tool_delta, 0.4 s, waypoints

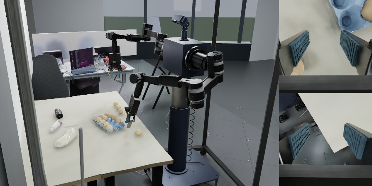R -211 663 2237, 0 100 1, -99 0 17, 56. L -77 809 1607, -27 96 5, -20 -11 97, 51. Camera 867, 0 34 94, 100 0 0

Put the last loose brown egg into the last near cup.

R500500500500500500502 L500499487501499497501
